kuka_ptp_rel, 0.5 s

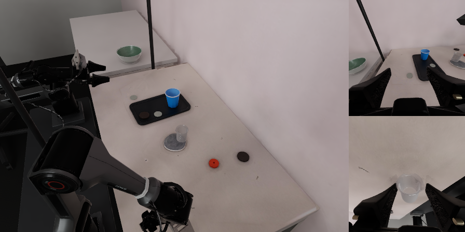R joints -25 96 -44 20 58 41, 214 -319 29, -10 38 -92, -97 -23 2, 68. L joints -2 -1 1 5 17 -7, 184 294 165, 97 0 -26, 0 -100 0, 94. Camera 142 -600 702, 29 67 -69, 92 -39 0

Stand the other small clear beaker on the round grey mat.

R: PTP_REL {A1 -0.05, A2 -0.66, A3 -0.26, A4 0.10, A5 0.53, A6 0.02}
R: GRIP(29.9)
